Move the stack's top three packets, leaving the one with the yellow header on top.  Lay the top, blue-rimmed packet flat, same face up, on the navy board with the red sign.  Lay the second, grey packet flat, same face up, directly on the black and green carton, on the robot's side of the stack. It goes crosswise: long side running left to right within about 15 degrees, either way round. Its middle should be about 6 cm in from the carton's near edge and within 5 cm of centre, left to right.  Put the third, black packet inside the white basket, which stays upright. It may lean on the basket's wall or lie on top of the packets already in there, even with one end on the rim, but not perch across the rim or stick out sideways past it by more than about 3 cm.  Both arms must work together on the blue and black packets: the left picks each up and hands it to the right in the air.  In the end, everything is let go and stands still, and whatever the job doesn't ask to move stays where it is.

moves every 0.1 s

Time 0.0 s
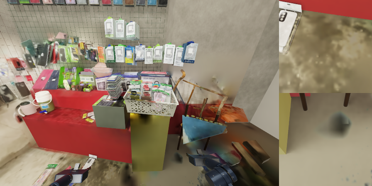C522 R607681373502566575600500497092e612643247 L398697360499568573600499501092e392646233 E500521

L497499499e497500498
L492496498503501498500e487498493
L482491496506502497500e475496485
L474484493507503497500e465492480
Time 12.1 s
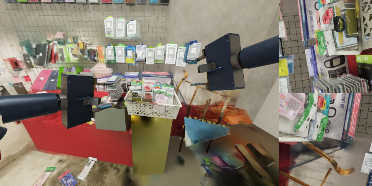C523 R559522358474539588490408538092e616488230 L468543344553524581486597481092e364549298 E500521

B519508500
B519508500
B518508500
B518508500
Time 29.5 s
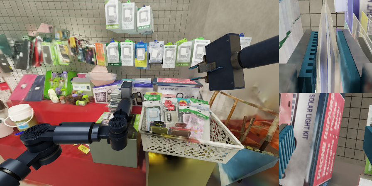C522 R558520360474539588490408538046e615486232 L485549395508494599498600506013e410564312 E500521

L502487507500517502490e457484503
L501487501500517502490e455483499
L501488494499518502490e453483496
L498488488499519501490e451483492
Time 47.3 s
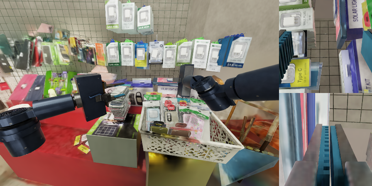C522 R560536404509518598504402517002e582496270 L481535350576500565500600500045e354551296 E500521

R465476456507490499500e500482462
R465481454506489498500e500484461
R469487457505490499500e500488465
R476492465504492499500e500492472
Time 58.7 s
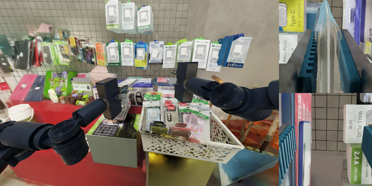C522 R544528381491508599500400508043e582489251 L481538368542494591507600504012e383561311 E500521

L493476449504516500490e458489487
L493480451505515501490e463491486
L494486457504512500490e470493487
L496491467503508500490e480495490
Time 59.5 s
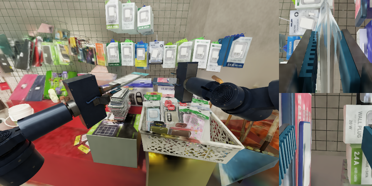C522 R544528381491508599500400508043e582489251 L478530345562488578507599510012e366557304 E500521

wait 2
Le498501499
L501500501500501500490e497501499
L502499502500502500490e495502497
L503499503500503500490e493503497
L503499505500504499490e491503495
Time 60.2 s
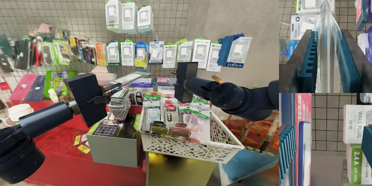C522 R544528381491508599500400508043e582489251 L480529345565487575508599510012e364557303 E500521

L503499506500505499490e489504494
L504500507500506500490e489504494
L503500507500506500490e488504493
L502500507501506500490e487504492
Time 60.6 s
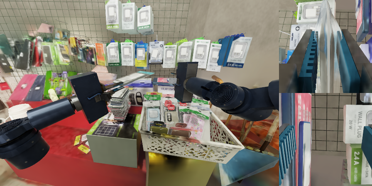C522 R544528381491508599500400508043e582489251 L481529347571487569509599509012e359559301 E500521

L501501507501507500490e486505491
L499502507500508500490e485506490
L497502507500508500490e485506489
L495503506501508500490e485505488
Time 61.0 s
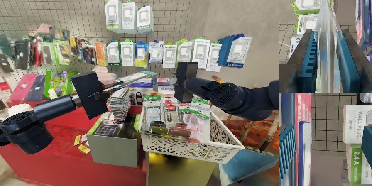C522 R544528381491508599500400508043e582489251 L481529350579486560510599509012e353561297 E500521

L492505505501509501490e484505487
L490507504500509502490e484506486
L487508503500509501490e485506486
L485509501500509501490e485506485
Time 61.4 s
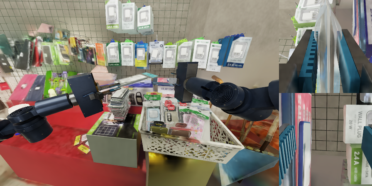C522 R544528381491508599500400508043e582489251 L476532351586487549510599509012e346564291 E500521

L483511499500509502490e485505485
L480512497499509502490e486505484
L478513495500509502490e486505484
L476514494500509502490e487505484
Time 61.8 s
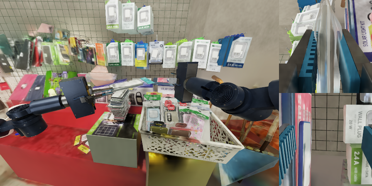C522 R544528381491508599500400508043e582489251 L468537350593490536507599508012e340566284 E500521

L475515491499509502490e488504484
L474516489499508503490e488504484
L473515489499508503490e489504484
L473515488499508502490e490503485
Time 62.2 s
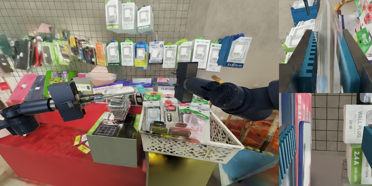C522 R544528381491508599500400508043e582489251 L458542346596494526505600506012e336567278 E500521

L474515487498507502490e491503485
L474514486498507502490e492503486
L475513486498506502490e493502487
L478512487498505502490e494502488
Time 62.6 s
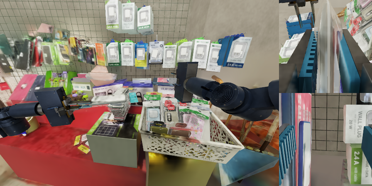C522 R544528381491508599500400508043e582489251 L446549340599497515502600503012e332568272 E500521

L480510487499505501490e495501490
L482508489499505501490e496501492
L486507491499503501490e497501494
L490505493499502501490e497501495
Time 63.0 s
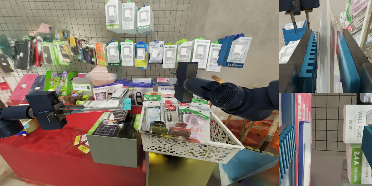C522 R544528381491508599500400508044e582489251 L439553336600499510501600501012e330569268 E500521

L494503496e499500498
L498501499e500500499
L499500499
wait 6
L500509502e501503501
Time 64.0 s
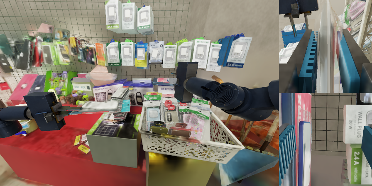C522 R544528381491508599500400508044e582489251 L438554335600500509500600501012e330570268 E500521

L500532507e501509502
L499558509500500501490e502515502
L500575505499500502490e503520501
L500578500498500502490e503521500
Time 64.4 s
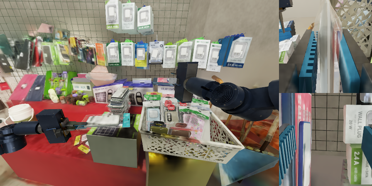C522 R544528381491508599500400508044e582489251 L437580338600502510497600502012e330576268 E500521

L500567495e503519499
L500543494499500501490e502512499
L500517497e501505500
L500502500
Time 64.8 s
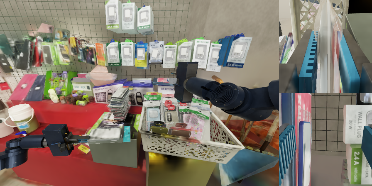C522 R544528381491508599500400508044e582489251 L437595336599504509496600500012e331580267 E500521

hold
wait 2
L499503504e502502504
L496511515e508507513
L495518525e514512521
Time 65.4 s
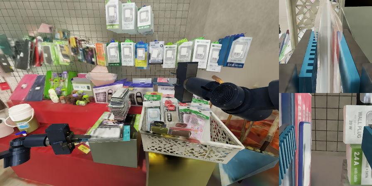C522 R544528381491508599500400508044e582489251 L436597340599504510496600500012e332581269 E500521

L496521528e518514524
L497520524e518514522
L499513515e513510514
L501505505e506504506
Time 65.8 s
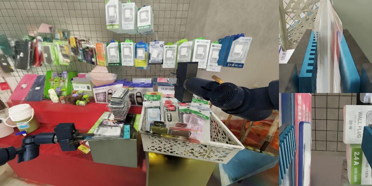C522 R544528381491508599500400508044e582489251 L434605350599504510496600500012e339587277 E500521

L501501500
hold
hold
hold
L500500500500500500540
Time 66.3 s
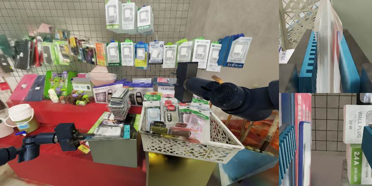C522 R544528381491508599500400508044e582489251 L434605350599504510496600500012e339587278 E500521

L500500500500500500540
L500500500500500500540
L500500500500500500522
L500500500500500500507
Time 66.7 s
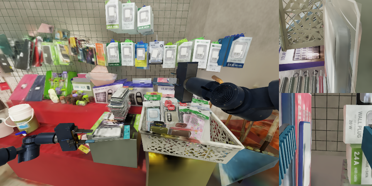C522 R544528381491508599500400508044e582489251 L434605350599504510496600500068e339587278 E500521

hold
hold
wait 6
L501499499e499499500
L504498495500499500500e495497495
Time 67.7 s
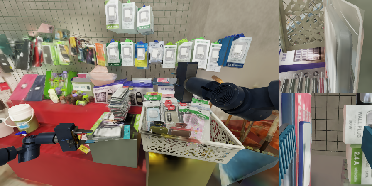C522 R544528381491508599500400508044e582489251 L436605349600503509497600500069e338587277 E500521

L507497489500498501500e490495488
L509496484500497502500e487493483
L511495481500496502500e486491480
L511494479499496501500e486491479
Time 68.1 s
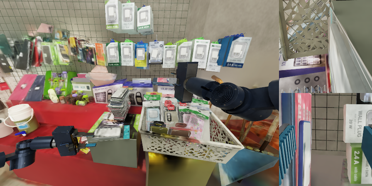C522 R544528381491508599500400508044e582489251 L441603341599505513495600500069e334584270 E500521

L510493479499497501500e488492480
L507495483500497501500e491493483
L505497489e494496489
L501499496e498499496
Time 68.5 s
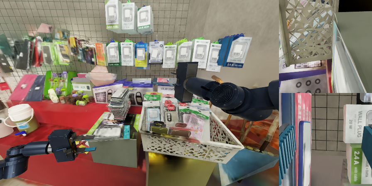C522 R544528381491508599500400508044e582489251 L443601335598506516494600500069e330582265 E500521

hold
hold
hold
hold
L500500500500499500476
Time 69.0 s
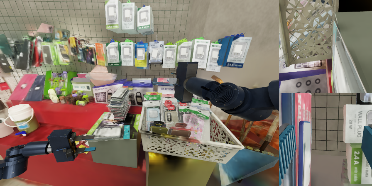C522 R544528381491508599500400508044e582489251 L443601335598506517493600500061e330581265 E500521

L500500500500499500476
L500500500500500500492
hold
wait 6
L499500505e502500504
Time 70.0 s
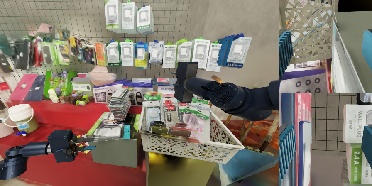C522 R544528381491508599500400508044e582489251 L443601336598507517493600500046e331582265 E500521

L497501517e506502512
L495501530e511505520
L495499534e514506524
L496498530e513505522
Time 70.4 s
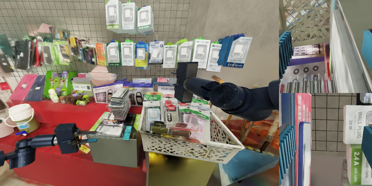C522 R544528381491508599500400508044e582489251 L440602348598507518494600499046e334583272 E500521

L498498519e509503514
L499499507e504501506
hold
hold
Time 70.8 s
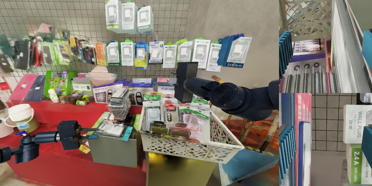C522 R544528381491508599500400508044e582489251 L440601352598506518494600499046e335583274 E500521

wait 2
L498494495500499499500e495497493
L493482484501496496500e485493477
L489474477501494495500e480490466
L490479481500495496500e485491471
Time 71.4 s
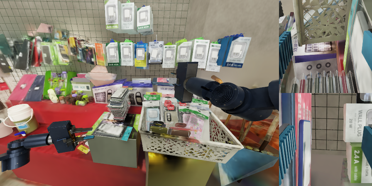C522 R543528381491508599500400508044e582489251 L438593344597501522499600500046e331581267 E500521

L495492492e494497488
L498499500
hold
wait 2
L506503500e501502501
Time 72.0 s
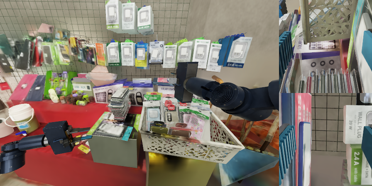C522 R544528381491508599500400508044e582489251 L437592343597500524500600500046e330581264 E500521

L520510502500498502500e504508506
L535517503499496504500e507514509
L542519501498496504500e510518511
L541516499499495503500e511520511
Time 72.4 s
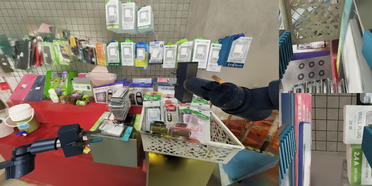C522 R544528381491508599500400508044e582489251 L451598345595505530495600499046e333586267 E500521

L533511498500495502500e510518508
L520506499499497501500e507512504
L507502499e503505502
hold
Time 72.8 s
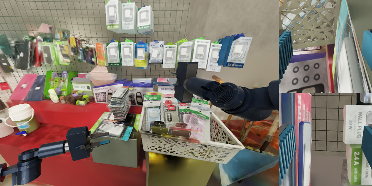C522 R544528381491508599500400508044e582489251 L459601344594507533494600498046e335591270 E500521

hold
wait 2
L501500508e503500505
L502500521e508500515
L502499522e509500516
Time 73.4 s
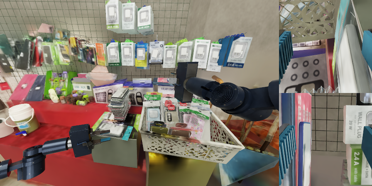C522 R544528381491508599500400508044e582489251 L459601349594507534494600498046e337591272 E500521

L502499510e505500508
L501500502
hold
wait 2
L496493495500498499500e495500493
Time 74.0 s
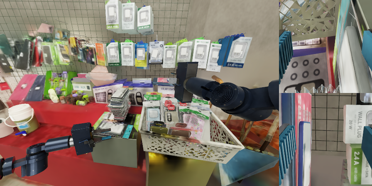C522 R544528381491508599500400508044e582489251 L460600350594506534494600498046e337591273 E500521

L488479484501495498500e486498476
L482471476501493498500e481496465
L485478480501494498500e485496471
L494493492e494498488
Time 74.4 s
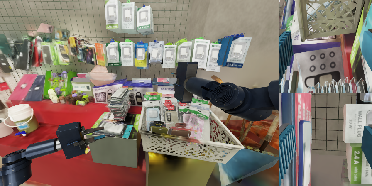C522 R543528381491508599500400508044e582489251 L454590342591502541497600500046e332590263 E500521

hold
hold
hold
hold
L500497502e500498501
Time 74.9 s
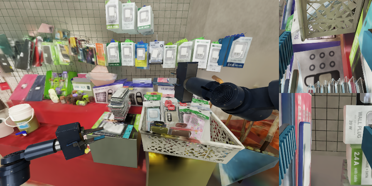C522 R544528381491508599500400508044e582489251 L454590342591502541497600500046e332590263 E500521

L500489508500497499500e501496505
L501479516499494499500e502495509
L502470521498493498500e504493514
L503462524500492498500e505490518
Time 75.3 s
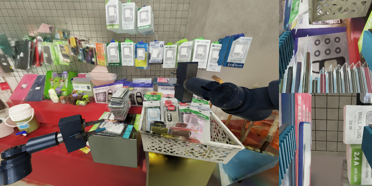C522 R544528381491508599500400508044e582489251 L454581350587502550499600497046e333586267 E500521

L503458524498491497500e506486521
L503457521497491498500e507483522
L504458516497491500500e507478522
L505461511496491501500e508475522
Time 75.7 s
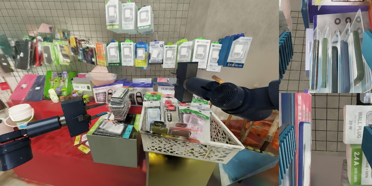C522 R544528381491508599500400508044e582489251 L455562359579503562502600493046e336578276 E500521

L506465505495492502500e509472521
L505471499495493504500e509469519
L504478494495493506500e509468516
L502484491495492507500e509467513
